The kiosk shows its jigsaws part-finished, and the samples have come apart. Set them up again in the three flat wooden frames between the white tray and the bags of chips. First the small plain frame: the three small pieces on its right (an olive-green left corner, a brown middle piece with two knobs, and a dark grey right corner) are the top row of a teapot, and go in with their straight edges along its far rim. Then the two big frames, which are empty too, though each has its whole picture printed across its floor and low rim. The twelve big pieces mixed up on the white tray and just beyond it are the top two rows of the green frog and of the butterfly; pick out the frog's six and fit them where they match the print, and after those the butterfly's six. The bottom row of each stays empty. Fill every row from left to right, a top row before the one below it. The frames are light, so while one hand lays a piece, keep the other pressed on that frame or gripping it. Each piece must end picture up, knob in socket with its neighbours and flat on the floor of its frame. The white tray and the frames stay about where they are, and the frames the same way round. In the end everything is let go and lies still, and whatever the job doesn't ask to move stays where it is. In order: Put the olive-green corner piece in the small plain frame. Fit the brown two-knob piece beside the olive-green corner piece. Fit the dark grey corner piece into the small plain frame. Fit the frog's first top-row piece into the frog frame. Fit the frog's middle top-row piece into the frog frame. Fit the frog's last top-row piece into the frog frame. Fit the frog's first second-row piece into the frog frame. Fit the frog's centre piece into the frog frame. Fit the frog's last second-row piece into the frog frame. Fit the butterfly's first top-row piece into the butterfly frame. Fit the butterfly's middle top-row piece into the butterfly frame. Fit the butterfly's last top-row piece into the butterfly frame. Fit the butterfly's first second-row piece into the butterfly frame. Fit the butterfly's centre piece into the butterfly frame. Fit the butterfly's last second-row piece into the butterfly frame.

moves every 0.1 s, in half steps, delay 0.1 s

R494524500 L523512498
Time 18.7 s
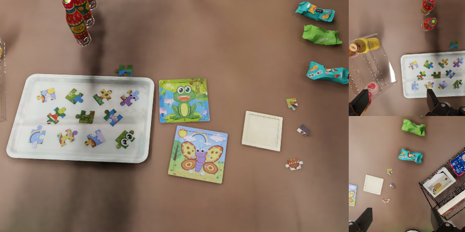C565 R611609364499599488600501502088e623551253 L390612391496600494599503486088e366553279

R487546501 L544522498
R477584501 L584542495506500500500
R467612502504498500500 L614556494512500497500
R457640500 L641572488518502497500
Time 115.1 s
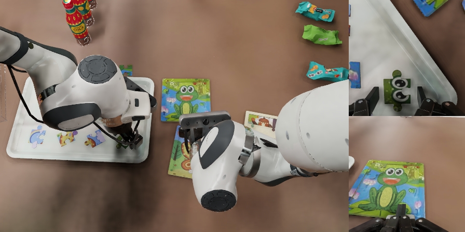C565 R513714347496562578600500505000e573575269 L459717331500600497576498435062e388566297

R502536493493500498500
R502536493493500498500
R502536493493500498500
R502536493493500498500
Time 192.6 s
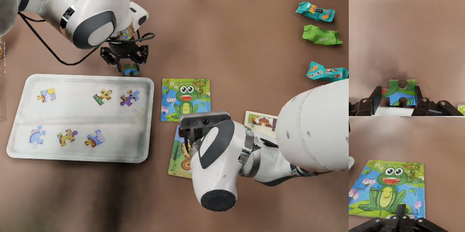C565 R513714347496562578600500505000e573575270 L465711387502600501600498502054e394583313

R501536491493500498500 L651456409498504505490
R501536491493500498500 L655470409498504505490
R503536490493500498500 L654488416
R501536491493500498500 L655504424499504503490
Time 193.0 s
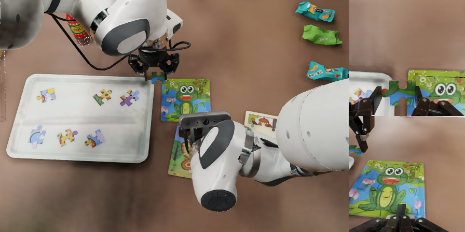C565 R513714347496562578600500505000e573575270 L485705374501600501600499499054e402583308

R501536491493500498500 L639520437
R501536491493500498500 L624530449496504501490
R501536491493500498500 L591536469
R501536491493500498500 L566538483
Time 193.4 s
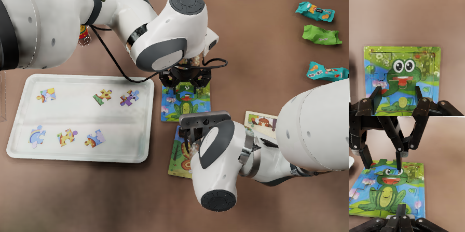C565 R513714347496562578600500505000e573575270 L507707362501600501600499497054e412591305

R501536491493500498500 L539536495
R501536491493500498500 L520532503
R503536490493500498500 L512524504
R501536491493500498500 L508520503
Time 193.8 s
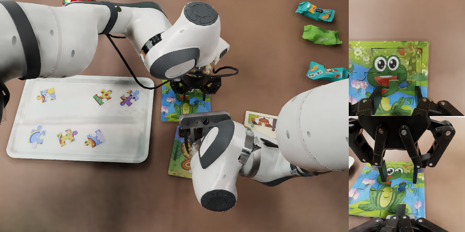C565 R513714347496562578600500505000e573575270 L511713361501600500600499497054e416596305

R501536491493500498500 L508514503
R503536490493500498500 L507510502
R501536491493500498500 L509506501
R501536491493500498500 L509502501
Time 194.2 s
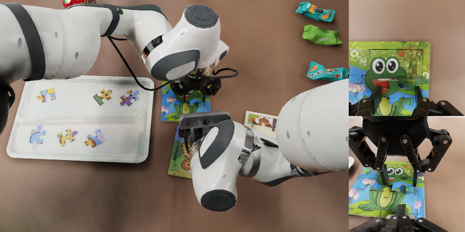C565 R513714347496562578600500505000e573575270 L511715361501600500600499497054e416598306

R501536491493500498500 L509500501
R501536491493500498500 L509500501
R501536491493500498500 L508500499
R501536491493500498500 L506500500
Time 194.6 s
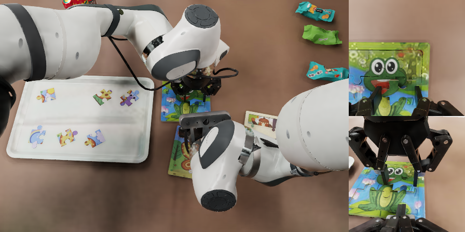C565 R513714347496562578600500505000e573575270 L511715362501600500600499497054e416599306

R501536491493500498500
R501536491493500498500
R501536491493500498500
R501536491493500498500
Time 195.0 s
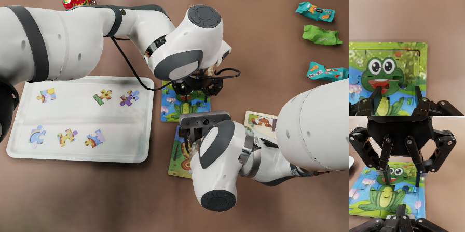C565 R513714347496562578600500505000e573575270 L512715361501600500600499497054e417600306

R501536491493500498500
R501536491493500498500
R501536491493500498500
R501536491493500498500
R501536491493500498500 L501502497
R502536493493500498500 L504504499
R501536491493500498500 L504504500
R501536491493500498500 L507506502
R501536491493500498500 L508506503
R503536490493500498500 L508504503
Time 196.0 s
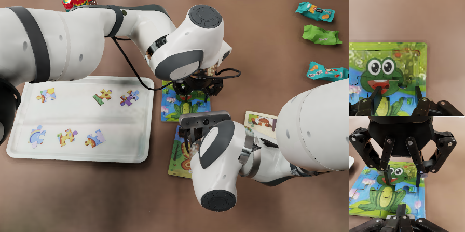C565 R513714347496562578600500505000e573575270 L512715362500600500600500497054e417600306

R501536491493500498500 L505504502
R501536491493500498500 L505502502
R503536492493500498500 L503502501
R501536491493500498500
